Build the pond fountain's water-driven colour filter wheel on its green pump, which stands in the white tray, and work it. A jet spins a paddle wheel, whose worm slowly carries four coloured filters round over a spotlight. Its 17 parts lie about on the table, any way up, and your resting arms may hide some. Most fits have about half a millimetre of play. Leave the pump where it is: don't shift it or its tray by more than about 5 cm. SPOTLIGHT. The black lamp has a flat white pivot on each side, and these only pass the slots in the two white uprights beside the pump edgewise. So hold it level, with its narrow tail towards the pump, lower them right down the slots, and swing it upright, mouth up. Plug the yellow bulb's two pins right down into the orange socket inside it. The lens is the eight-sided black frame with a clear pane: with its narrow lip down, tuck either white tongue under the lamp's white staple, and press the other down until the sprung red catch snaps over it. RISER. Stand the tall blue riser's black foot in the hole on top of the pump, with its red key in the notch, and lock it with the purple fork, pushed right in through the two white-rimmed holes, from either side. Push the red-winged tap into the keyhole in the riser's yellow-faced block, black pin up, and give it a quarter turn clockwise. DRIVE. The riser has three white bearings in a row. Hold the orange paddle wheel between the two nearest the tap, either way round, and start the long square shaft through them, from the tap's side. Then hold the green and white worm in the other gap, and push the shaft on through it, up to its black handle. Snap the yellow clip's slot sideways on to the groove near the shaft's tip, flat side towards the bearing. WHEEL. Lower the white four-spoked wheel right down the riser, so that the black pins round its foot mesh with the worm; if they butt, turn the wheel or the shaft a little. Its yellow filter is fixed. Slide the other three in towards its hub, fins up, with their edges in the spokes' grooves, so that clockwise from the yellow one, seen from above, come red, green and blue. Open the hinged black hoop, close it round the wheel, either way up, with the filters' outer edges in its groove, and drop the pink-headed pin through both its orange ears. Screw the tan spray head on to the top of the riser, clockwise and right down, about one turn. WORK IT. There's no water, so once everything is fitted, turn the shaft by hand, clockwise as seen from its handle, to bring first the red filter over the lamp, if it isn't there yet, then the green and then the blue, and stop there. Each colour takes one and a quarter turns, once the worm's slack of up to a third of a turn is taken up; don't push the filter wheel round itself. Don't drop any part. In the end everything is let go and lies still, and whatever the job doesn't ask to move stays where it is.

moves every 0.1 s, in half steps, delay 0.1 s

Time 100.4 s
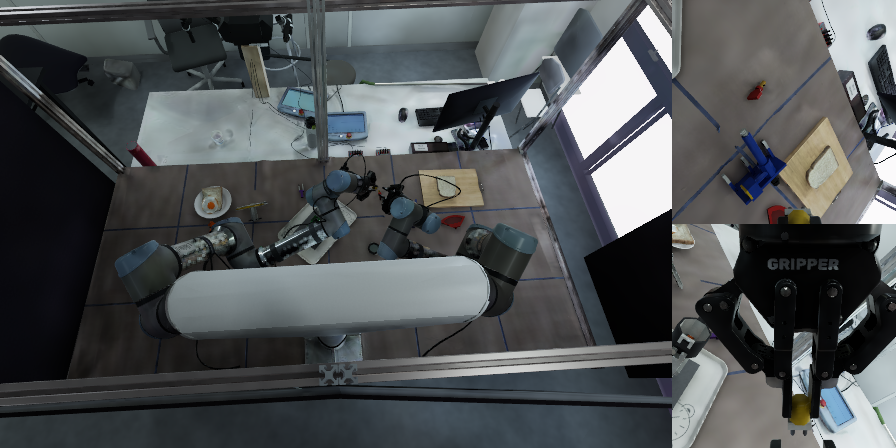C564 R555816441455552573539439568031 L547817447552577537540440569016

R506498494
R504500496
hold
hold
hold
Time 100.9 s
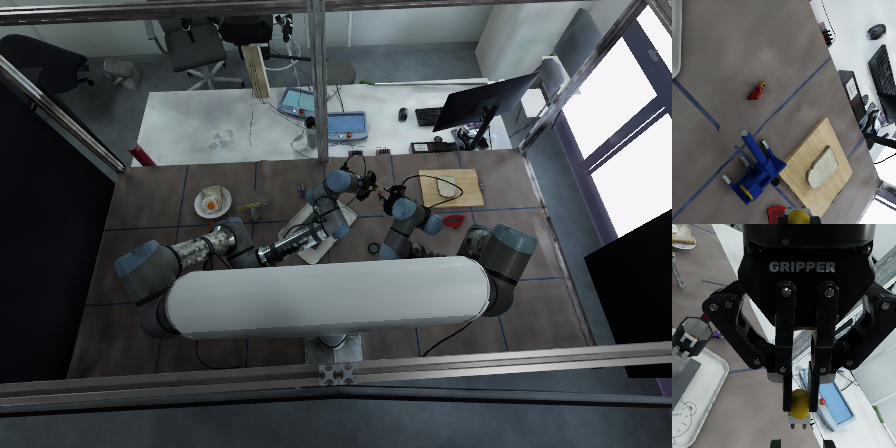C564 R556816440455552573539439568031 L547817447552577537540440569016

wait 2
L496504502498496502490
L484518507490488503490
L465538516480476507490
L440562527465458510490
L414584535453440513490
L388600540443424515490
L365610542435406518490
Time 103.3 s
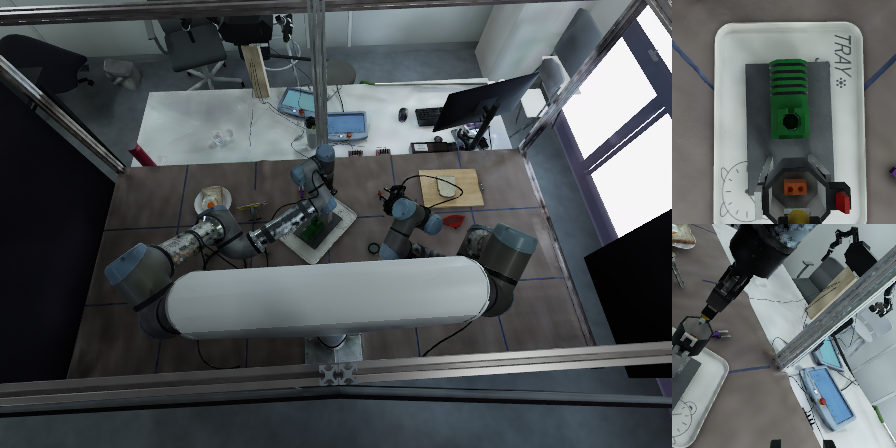C564 R556816440455552572539439568031 L492851455496600495422500563016

L496502502
L496502502
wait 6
L502506500
L502514500
L502522500
L502528498502498498490
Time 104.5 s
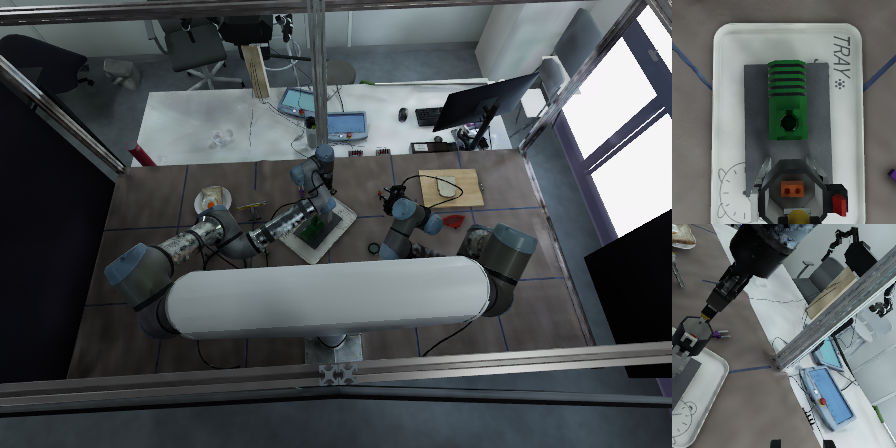C564 R556816440455552572539439568031 L491852456496600494422500562016

L502532496
L504532496
L504534498
L504534498502500498490
L504534498
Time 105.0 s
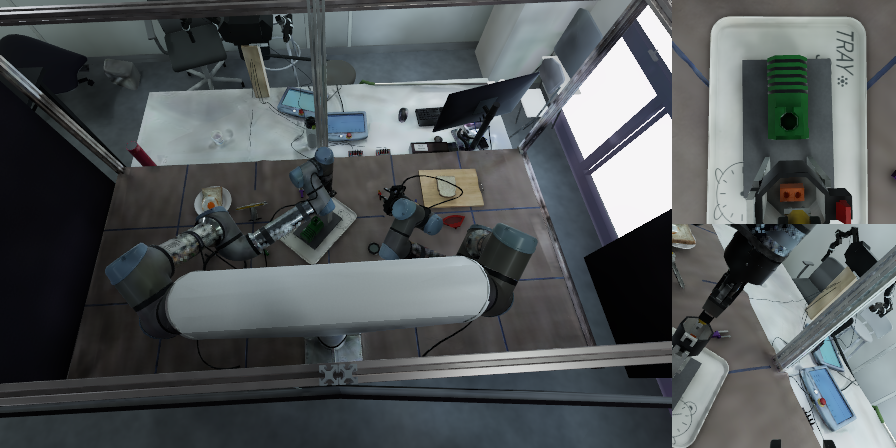C564 R556816440455552572539439568031 L491857456496600495421500562016

L502532496
L502526496502500498490
L502524496
L502522496
L504522496
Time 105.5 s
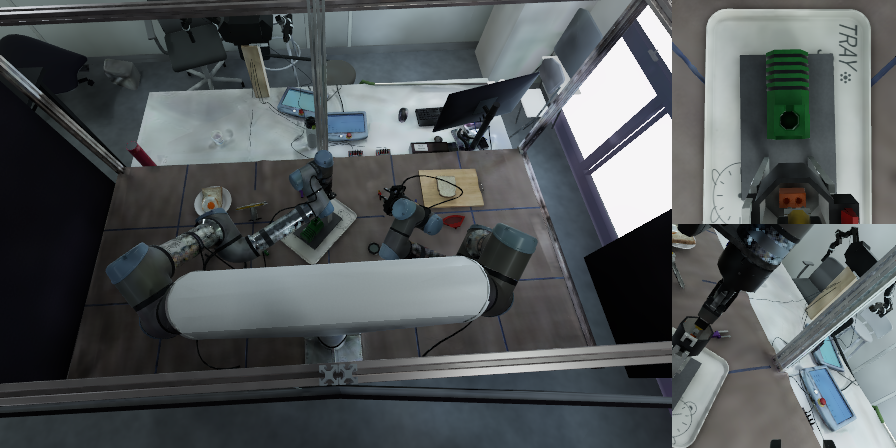C564 R556816440455552572539439568031 L491860456497600496421500562016

L504520498
L504518498
L504514498
L502510496
L502508496
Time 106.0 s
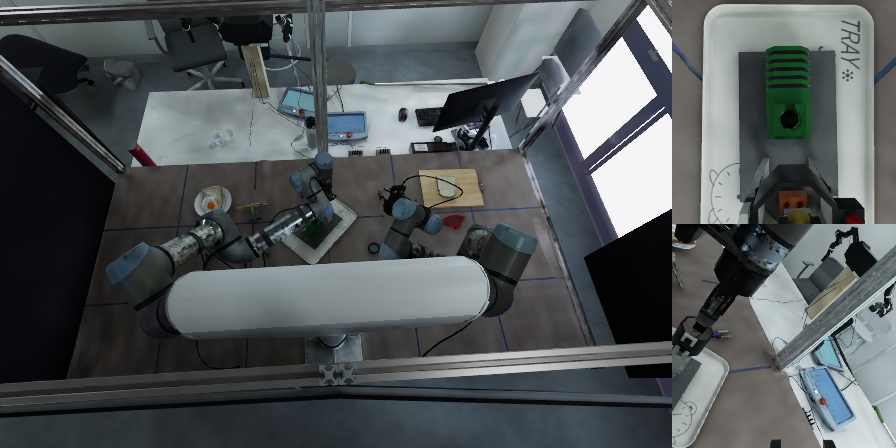C564 R556816440455552572539439568031 L491863456497600496421500562016

L502508496
L504508496
L504508496
L504508496
L504508496
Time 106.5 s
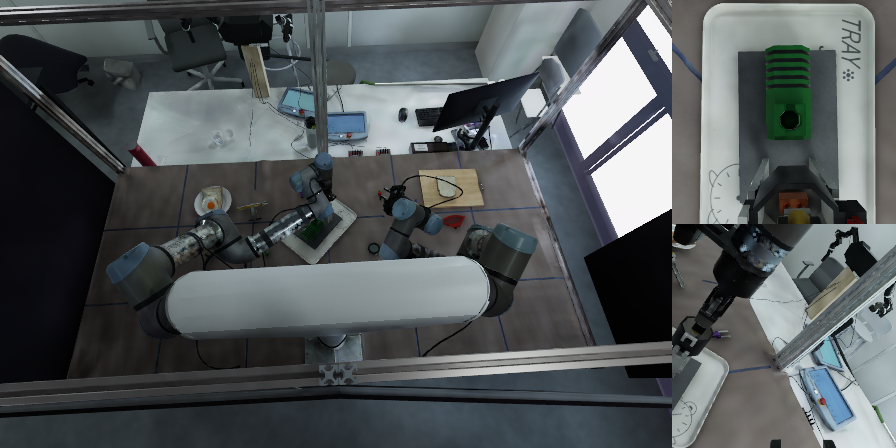C564 R556816440455552572539439568031 L491864456497600496421500562016

L502508498
L502508498
L502506498
L502506498
L502506498
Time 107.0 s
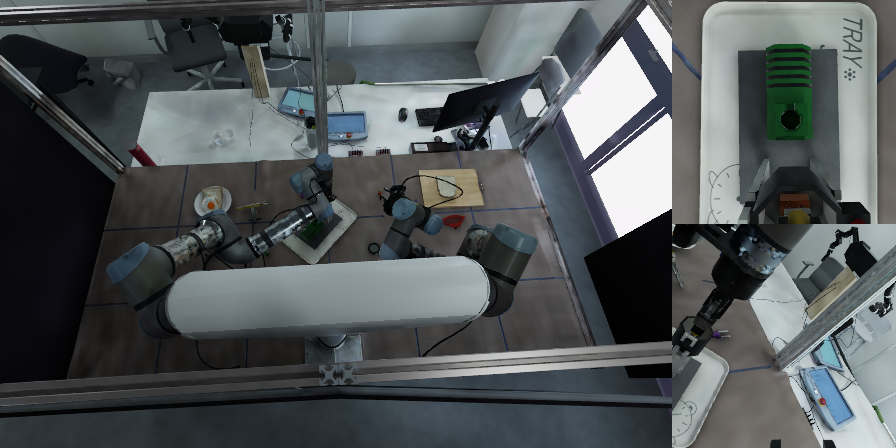C564 R556816440455552572539439568031 L491865456497600496421500562016

L500506498
L500506498
L500506498
L500506498
L502506498
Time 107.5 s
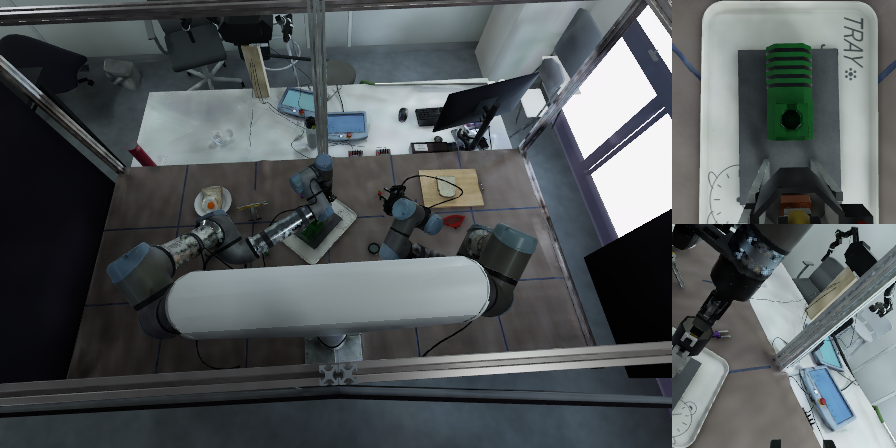C564 R556816440455552572539439568031 L491865455497600496421500562016

L502506498
L502506498
L502506498
L502506498
L502506498
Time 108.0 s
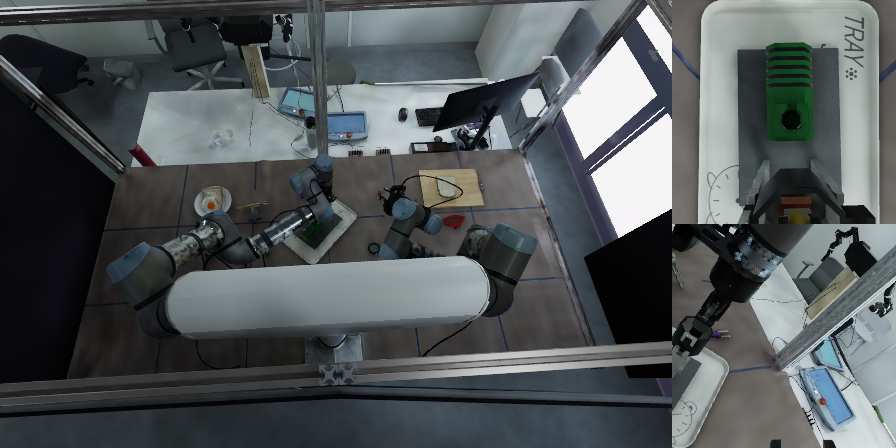C564 R556816440455552572539439568031 L491866455497600496421500562016

L502506500
L500506500
L500506500
L502506498
L500506498
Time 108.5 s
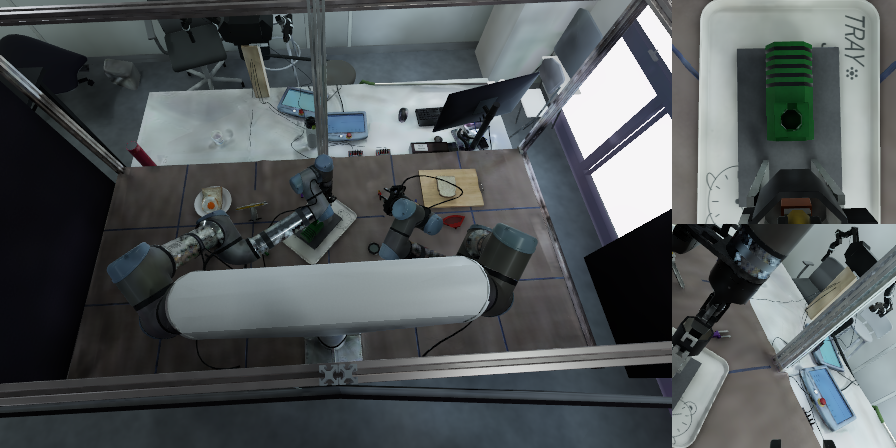C564 R556816440455552572539439568031 L491867456497600497421500562016

L500506498
L500500500
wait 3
L500500500500500500514
L500500500500500500505
L500500500500500500505
L500500500500500500505
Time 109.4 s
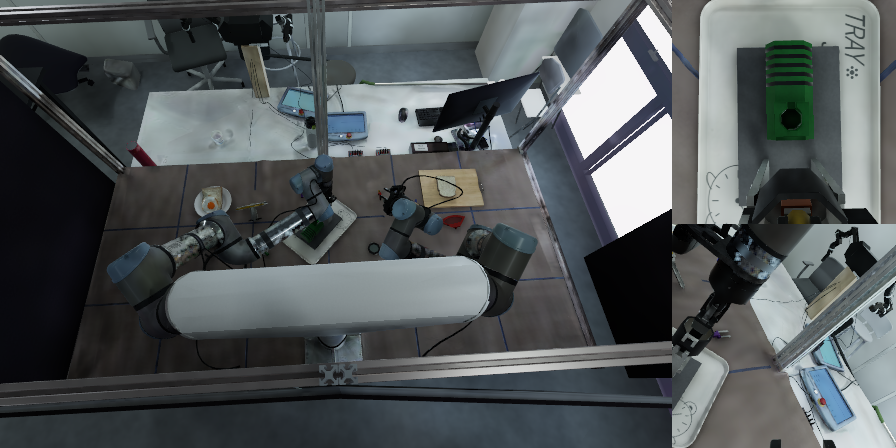C564 R556816440455552572539439568031 L491867456498600497421500562017

hold
L500500500500500500495
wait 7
L500488500
L500476500
L502448500
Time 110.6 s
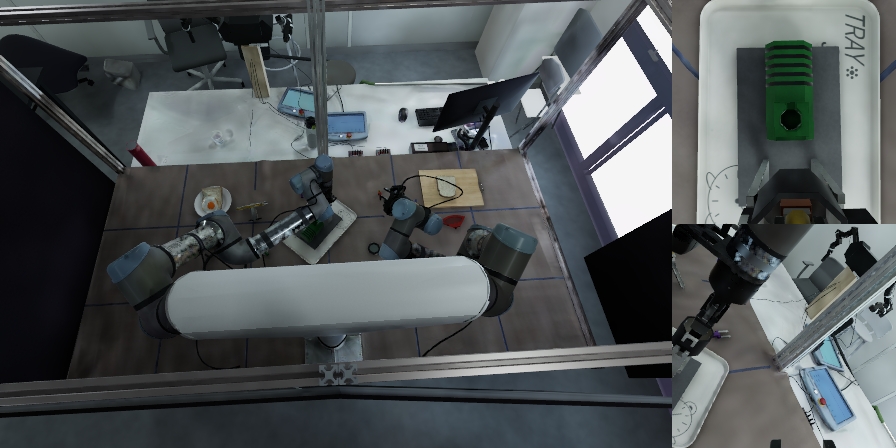C564 R556816440455552572539439568031 L491866455497600496421500562021

L502422502
L504428504
L506442502
L506462502
L504478502
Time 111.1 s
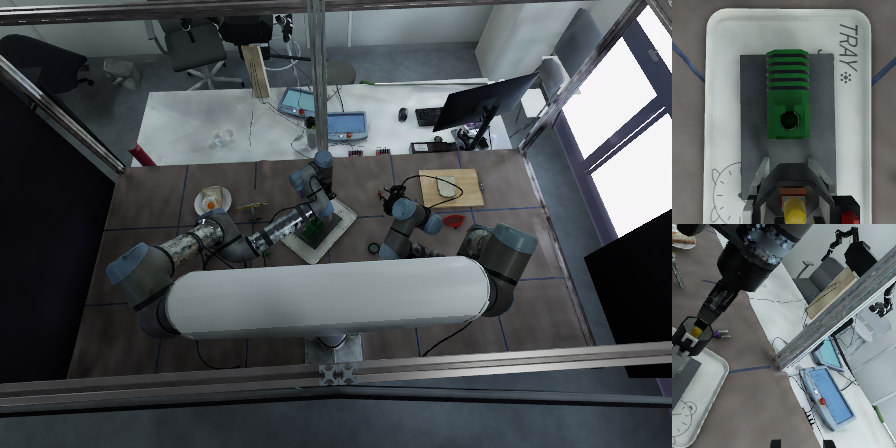C564 R556816440455552572539439568031 L491859456497600496421500562021

L504486502
L504490502
L504492502
L504494500
hold
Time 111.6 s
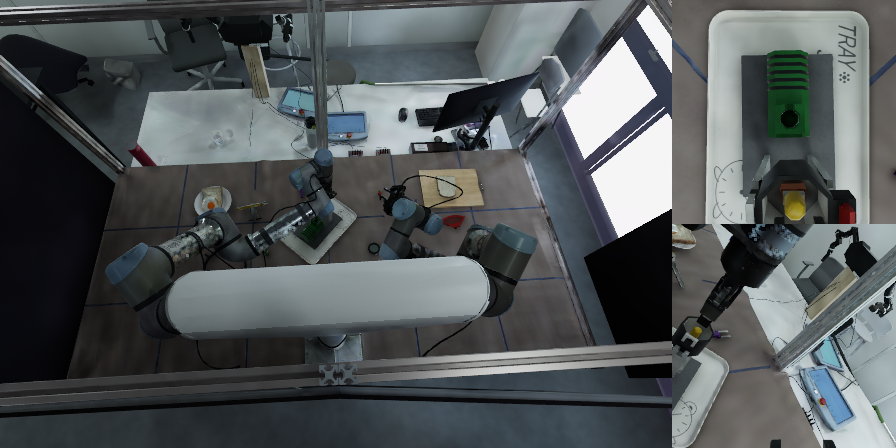C564 R556816440455552572539439568031 L491857456497600497421500562021

hold
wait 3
R498502502498500504500
R494506504495500510500
R488512505489500519500
R479520509482500529500
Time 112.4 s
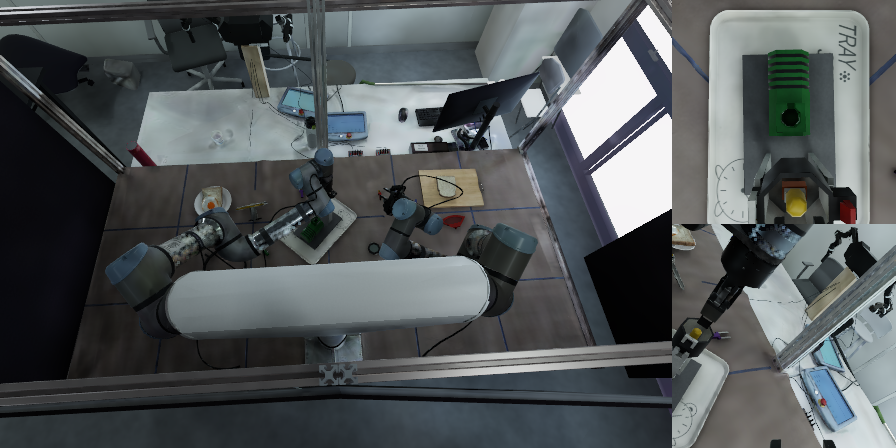C564 R555816440454552572541440569031 L491857456498600497421500562021

R473528510476500541500
R469532512467500552500
R467536510460500560500
R467538508452498565500
R472540504446496569500
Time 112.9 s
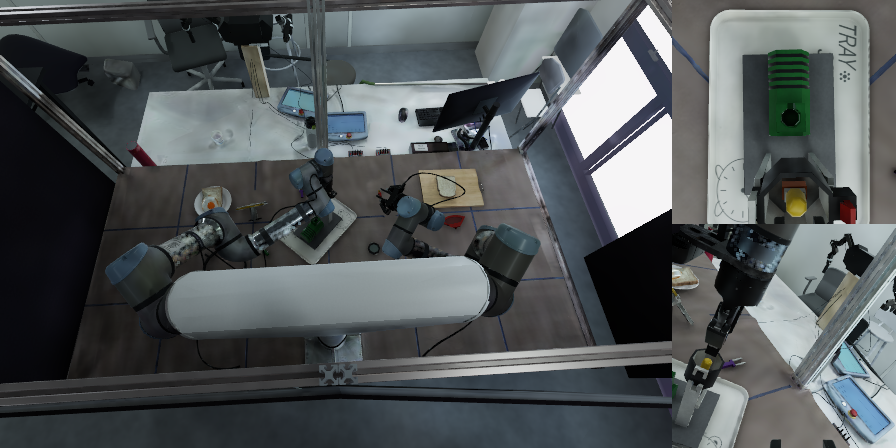C564 R551820442441549564553463577031 L491857456498600497421500562021

R480538501440492571500
R490536493436490568500
R501534486432488566500
R513532479430486560500
R526532471429484554500
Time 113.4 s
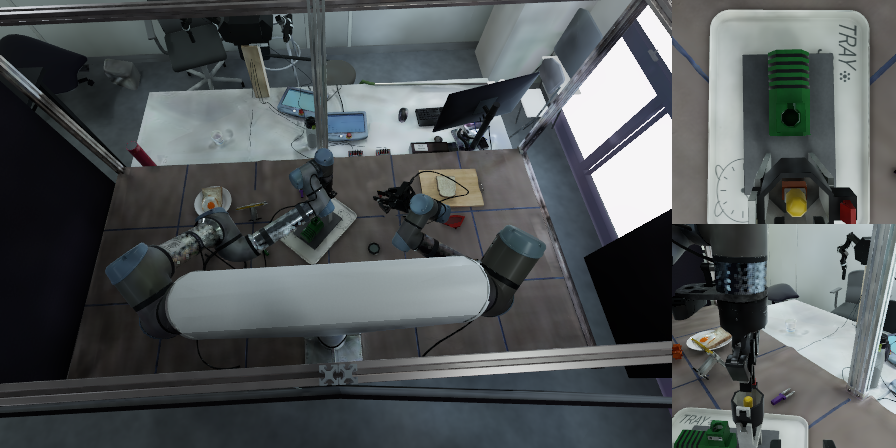C564 R549826441420541544554514583031 L491857456498600497421500562021

R538530464431482546500
R548530459434480538500
R557528455436480530500
R563526456441480523500
R563526456447482517500
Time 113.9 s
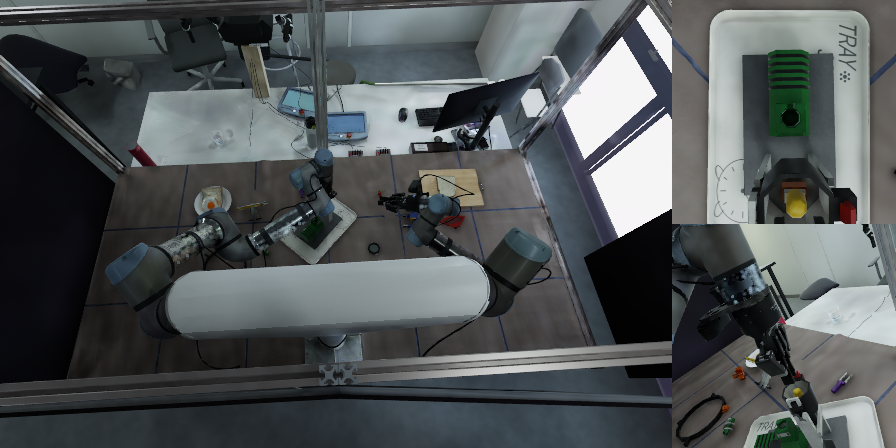C564 R556831435409535522539552576031 L491857456497600497421500562021

R558522459455484511500
R552520465465488508500
R540514474476492505500
R525510483484494501500
R515506491490496501500
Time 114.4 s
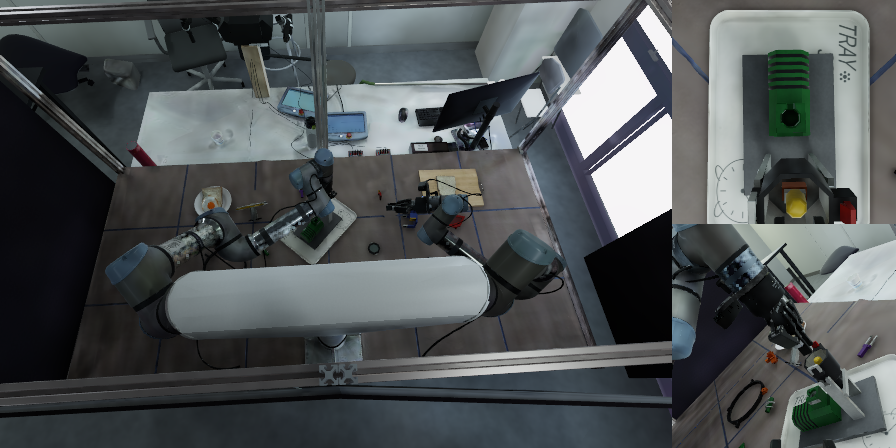C564 R562833431407534511532565569031 L491857456497600497421500562021

R508504494
R504502496
hold
hold
hold
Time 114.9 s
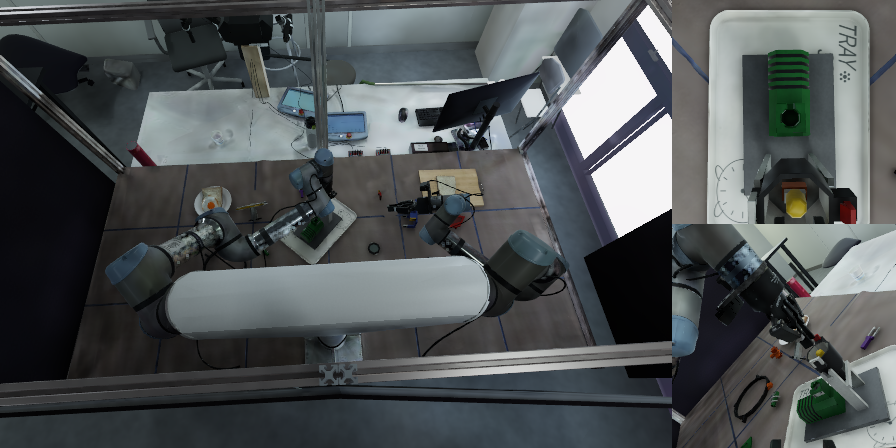C564 R563834430407534509531567567031 L491857456497600497421500562021

R496498498
R486492493494496502500
R475482483486492505500
R460468470474486506500
R446456457463482508500
R439448446455476507500
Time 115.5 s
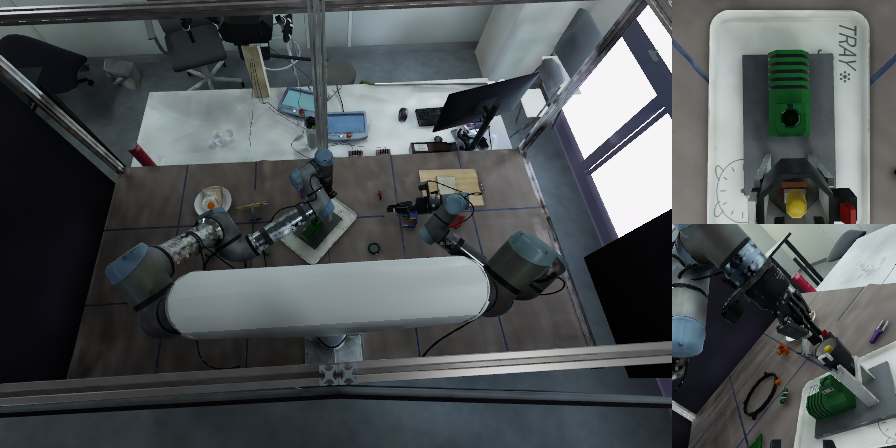C564 R559831427405533501526574562031 L491857456497600497421500562021

R436444436450472505500
R436442430448470501500
R440444428446468495500
R446448429449468489500
R454452431451470485500
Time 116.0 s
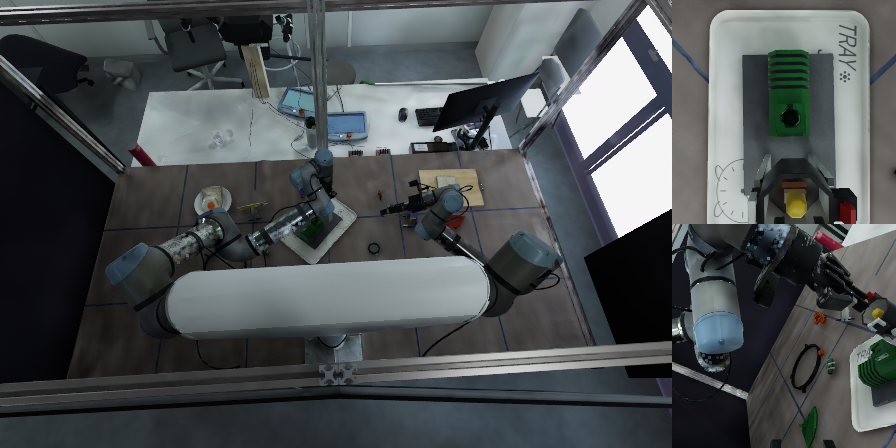C564 R550822416407530478518589542031 L491857456497600497421500562021

R462458438457472481500
R471466448465476482500
R478474459473482482500
R484482471481486487500
R489488481488492491500
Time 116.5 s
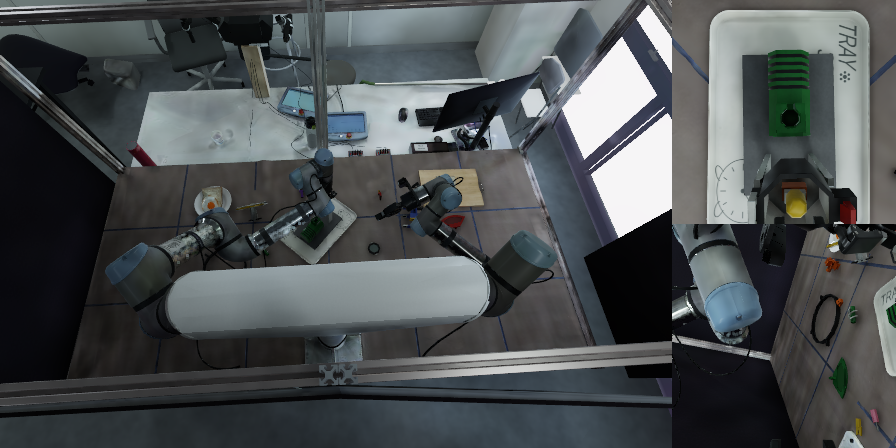C564 R546818409413532462522593528031 L491857456497600497421500562021

R493492490492496496500
R496494496
R496496498
hold
hold
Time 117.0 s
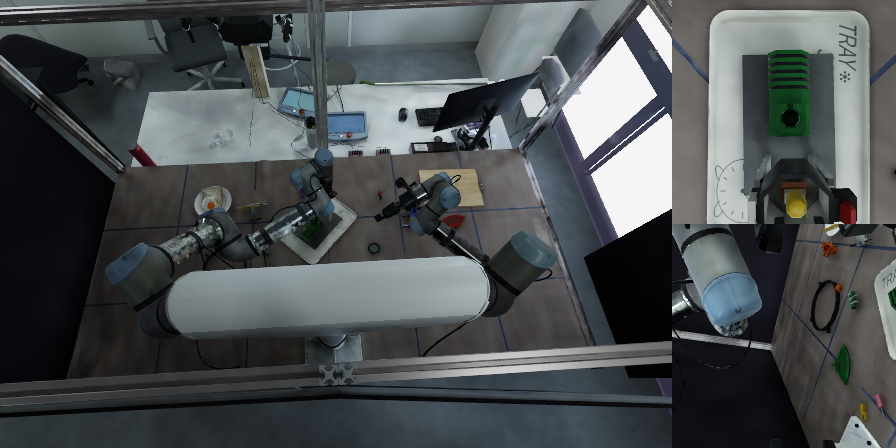C564 R546817408414533460524594526031 L491857456497600497421500562021

hold
R502504498502498498500
R513516491504492494500
R527536482507486488500
R548558473511476481500
R570582468516468473500
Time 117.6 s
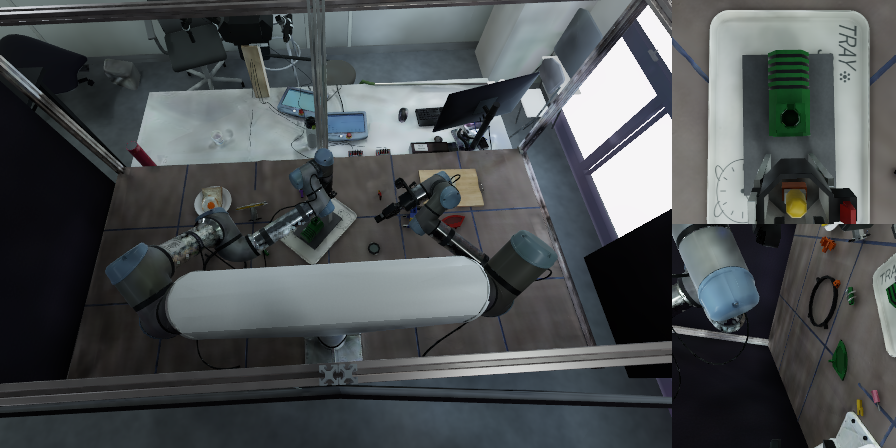C564 R547819406417536457525592529031 L491857456497600497421500562021

R594604465522460463500
R620622471527454457500
R644636478531448450500
R663644493535444446500
R682648511539444442500
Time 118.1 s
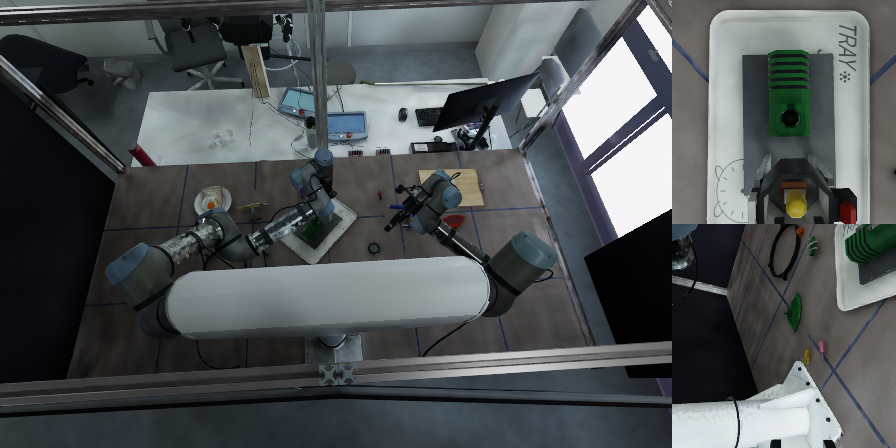C564 R566838402442560446536579549031 L491857456497600497421500562021

R693646531544444440500
R699638552546446441500
R700626570548448441500
R695610586547452443500
R683592593545456445500
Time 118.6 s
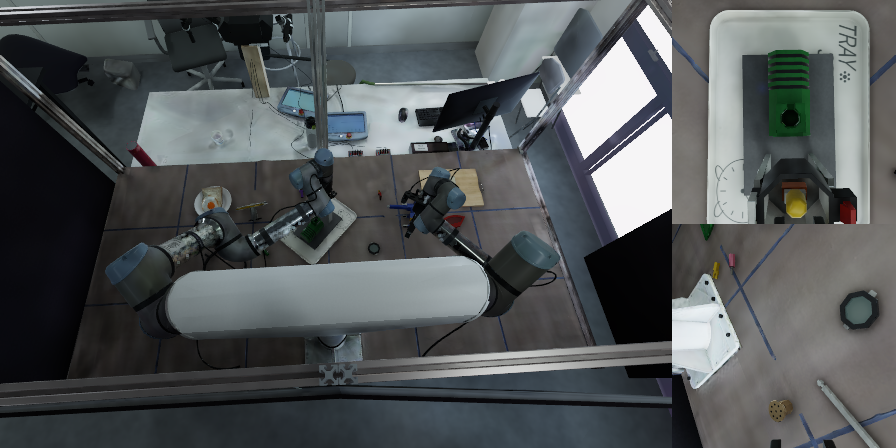C564 R594859409479585452538553576031 L491857456497600497421500562021

R667574596543462450500
R643556590537468456500
R618540579530476466500
R587526559523482475500
R556516539515490485500
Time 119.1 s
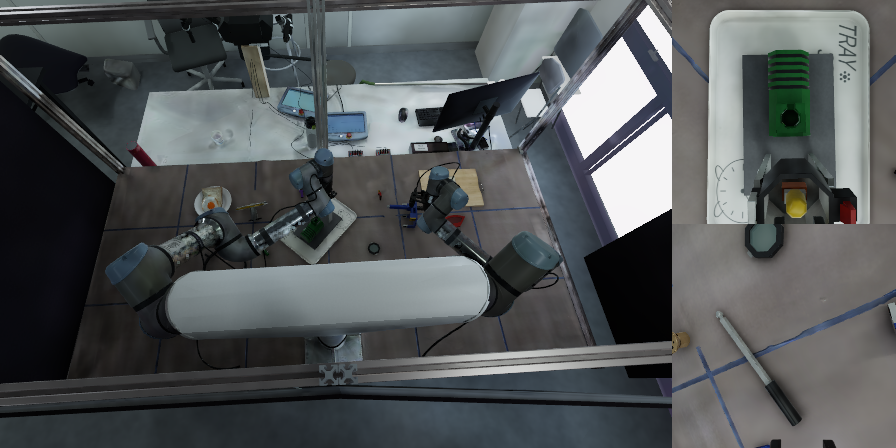C564 R614867421505594467534530589031 L491857456497600497421500562021

R533510522509494490500
R519506511504498494500
R512504505
R508502502
R504502500
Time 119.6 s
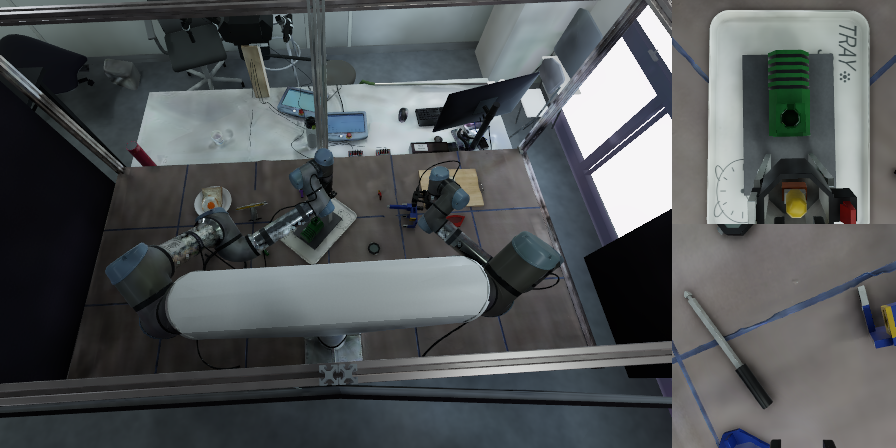C564 R617868424508595470533526591031 L491857456497600497421500562021

hold
hold
R500502500500496502500
R492506502500490502500
R484514505500476506500
R469522508502462508500
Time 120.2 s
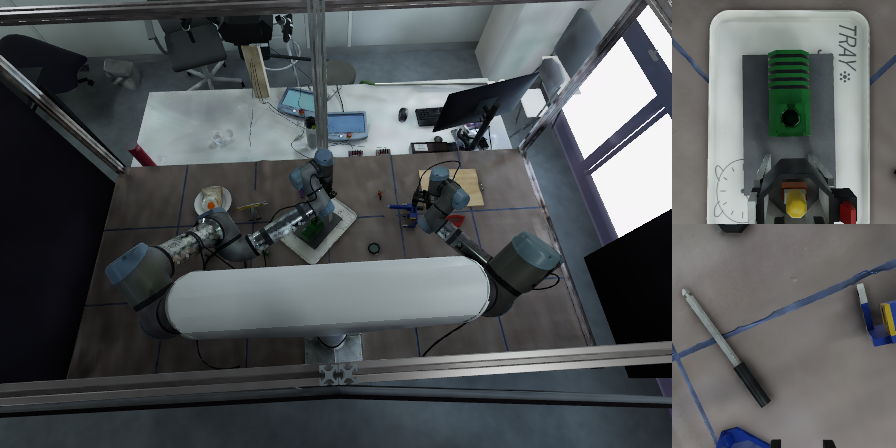C564 R617868424509595470531526591031 L491857456497600497421500562021

R455532511501446512500
R441540515503432514500
R427548516503418518500
R415556517503404520500
R403562516503394522500
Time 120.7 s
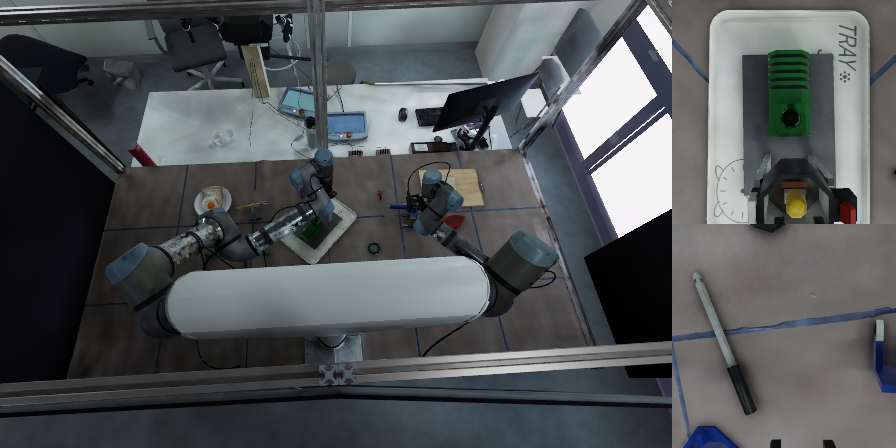C564 R610874426511596474498526597031 L491857456497600497421500562021

R391568514503384522500
R379570511503378524500
R369572506503374524500
R362574502503370524500
R356574496505370524500
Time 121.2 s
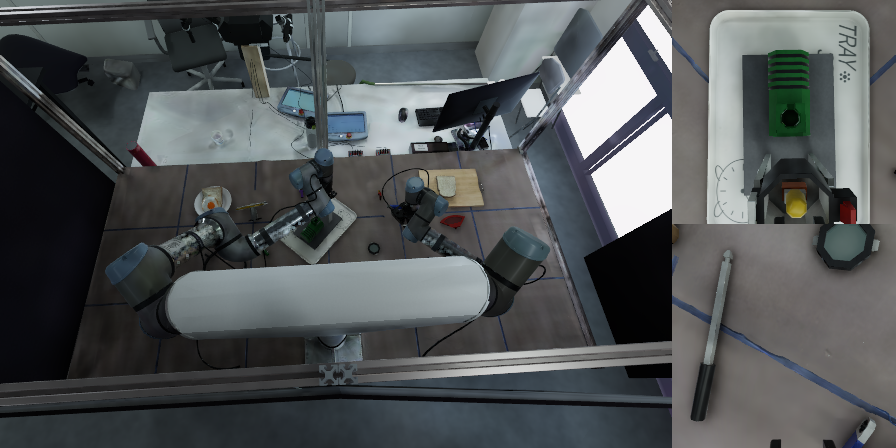C564 R593884428512598483440521577031 L491857456497600497421500562021

R352572489505370524500
R351568483505374524500
R353564479507378522500
R357560474507384520500
R363554472507392520500
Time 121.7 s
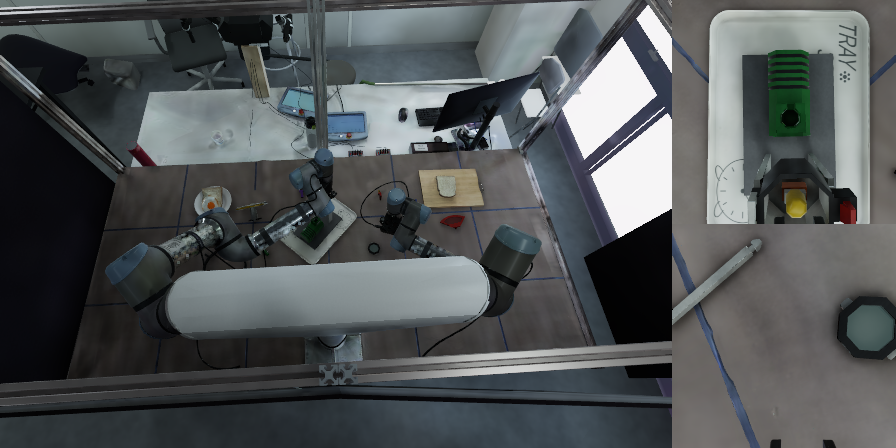C564 R572895426508599493403510523031 L491857456497600497421500562021

R374548469507402518500
R386540469507412516500
R402532470507426512500
R419526475505440510500
R441518481504458508500
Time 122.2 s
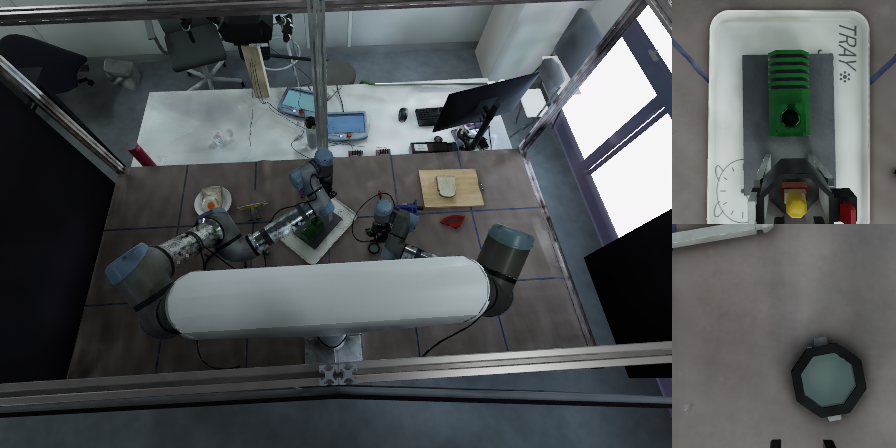C564 R555901422502600499403501477031 L491857456497600497421500562021

R461512486502472504500
R475506490502484502500
R484502495500492502500
R490500497
R494500498
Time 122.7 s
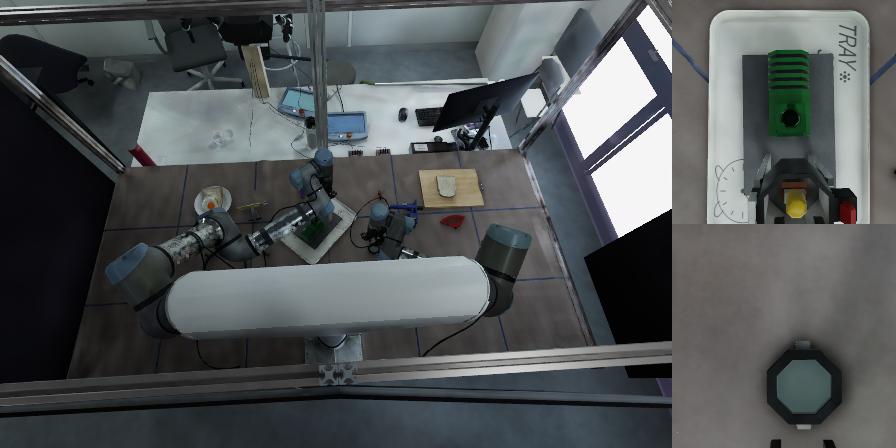C564 R551903420500600500406500466031 L491857456497600497421500562021

R494500498
R496500498
R496500498
hold
hold
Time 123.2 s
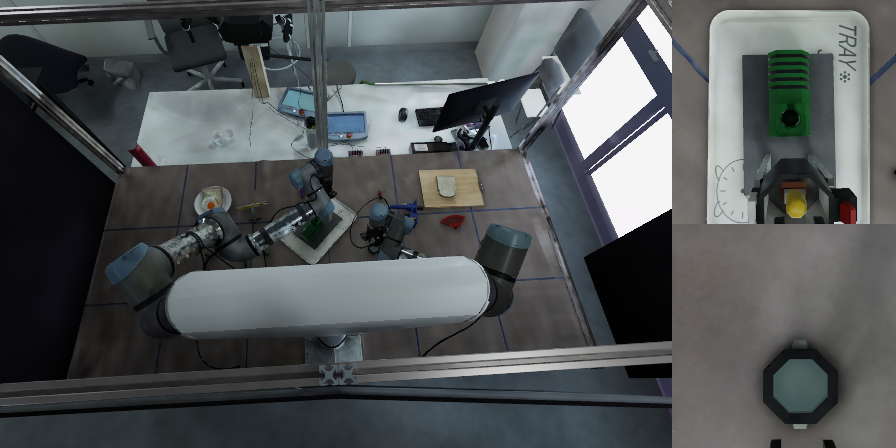C564 R550903420499600500406499466031 L491857456497600497421500562021

hold
hold
R504500492502500500540
R507500486502500500540
R509502479502500500540
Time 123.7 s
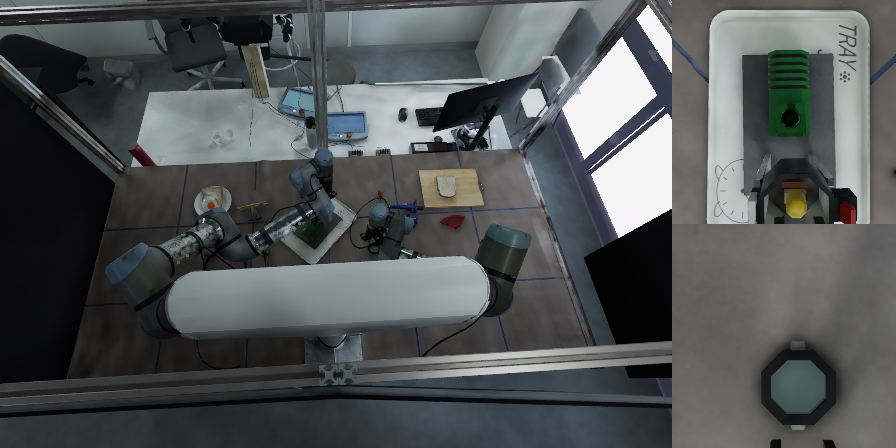C564 R550903420499600500406499465031 L491857456497600497421500562021

R512502475502500500540
R512502473500500500534
R512502471500500500519
R512502471500500500505
R512502471
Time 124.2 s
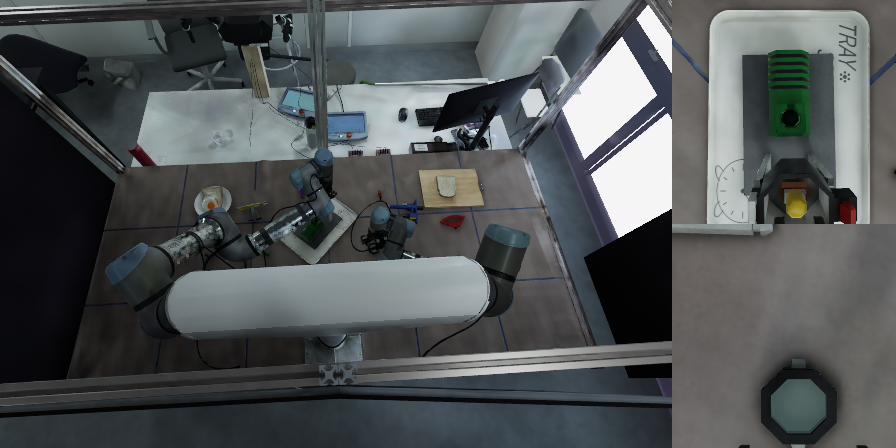C564 R552903415499600500406499465074 L491857456497600497421500562021

R512502469
R512502469
R509508477
R507514484
R504518492
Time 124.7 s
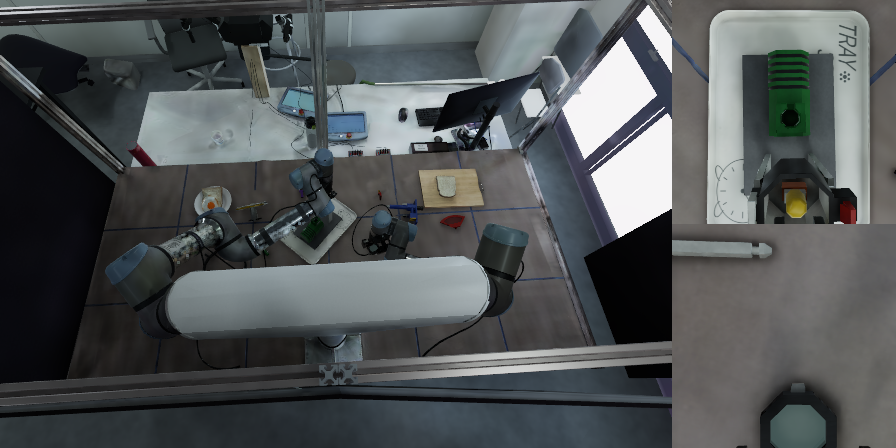C564 R553904411499600500406499465074 L491857456497600497421500562021

R504520496
R504520500
R504518500
R504518500
R502518500
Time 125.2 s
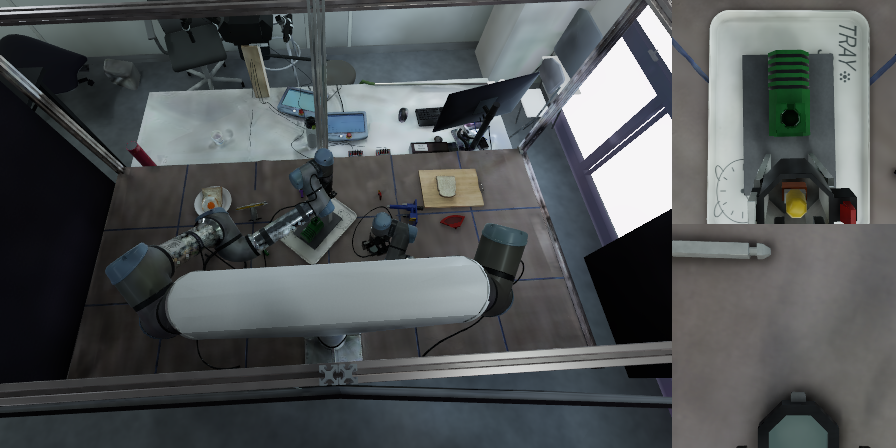C564 R553907411499600500406499465074 L491857456497600497421500562021

R502514500
R502512502
R502512502
R502512502
R500512502
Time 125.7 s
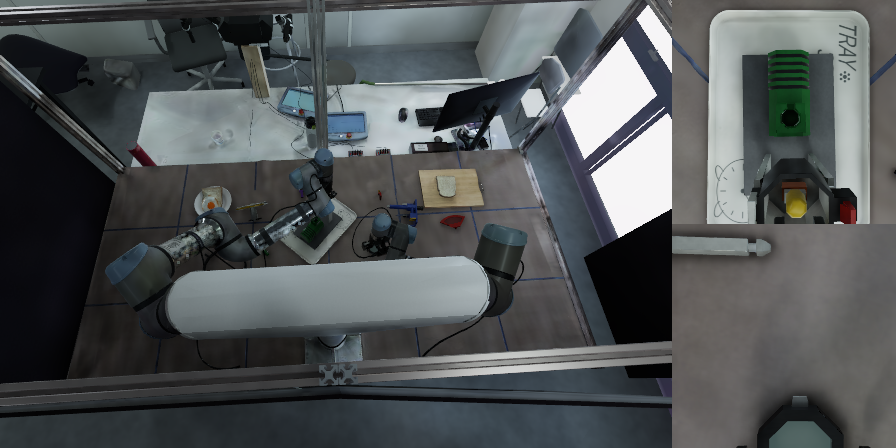C564 R553909411499600500406499465074 L491857456497600497421500562021

R500510502
R500508502
R500508502
R502508500
R502508500
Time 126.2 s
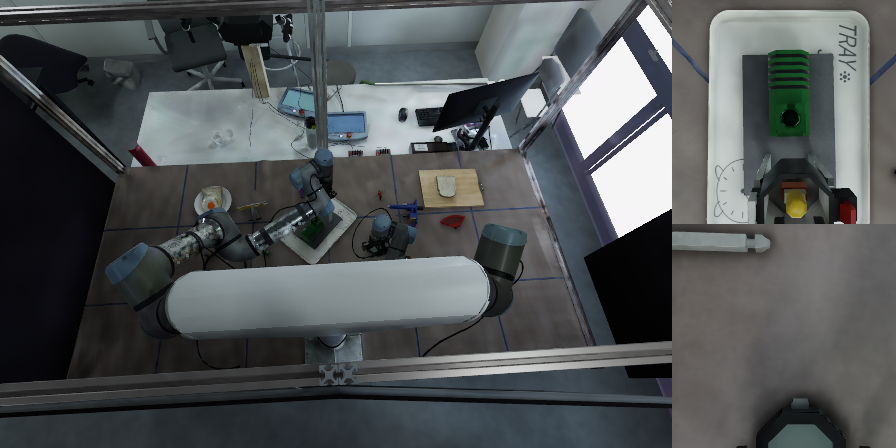C564 R553910411499600500406499465074 L491857456497600497421500562021

R502508500
R502508502
R502508502
R502508502
R500508502
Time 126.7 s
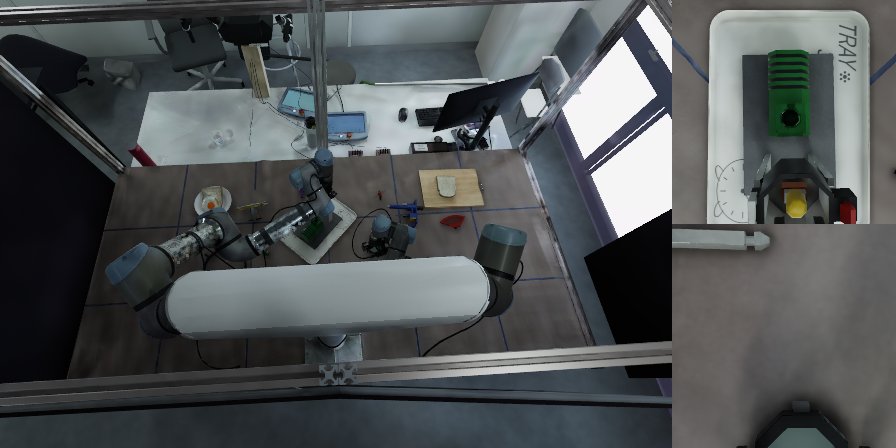C564 R554911411499600500406499465074 L491857456497600497421500562021

R500508502
R500508500
R500506500
R502504500
hold
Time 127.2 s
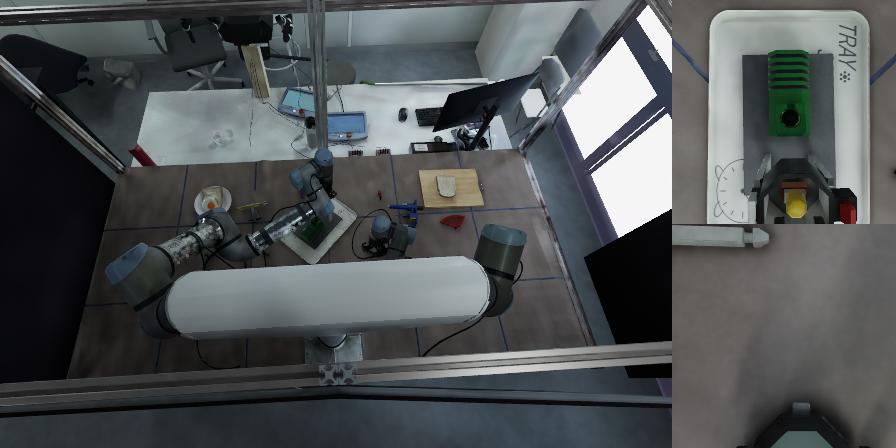C564 R553912411499600500406499465074 L491857456497600497421500562021

hold
hold
R502500502500502500460
R502500500500502500460
R500500500500502500460
hold
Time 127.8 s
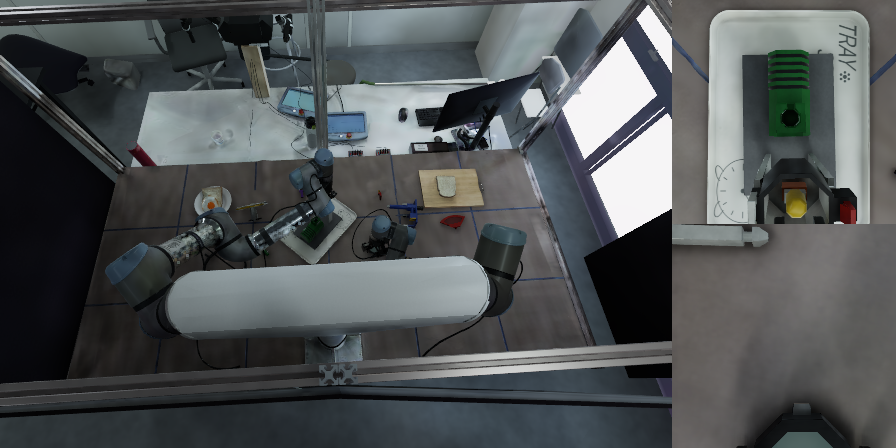C564 R554913411499600500406499466064 L491857456497600497421500562021

R500500500500500500460
R500500500500500500460
R500500500500500500460
R500500500500500500460
hold
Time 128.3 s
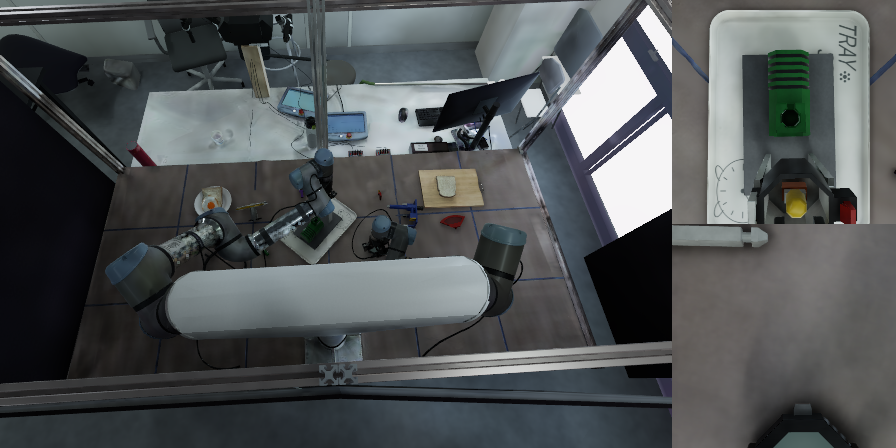C564 R554913411499600500406499466060 L491857456497600497421500562021

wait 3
R500480500
R500462500
R500426500
R500396502
R500410502
R500432502
R500460500
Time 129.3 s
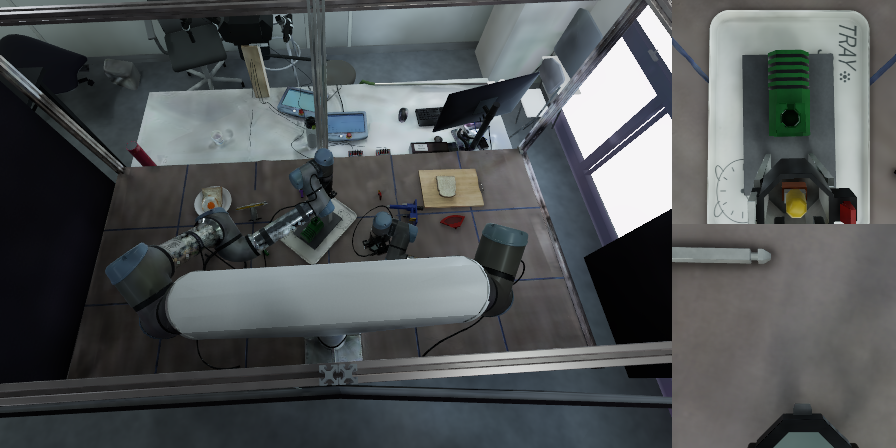C564 R554901411499600500406499466060 L491857456497600497421500562021

R500478500
R500490500
hold
R500504500
R500508500
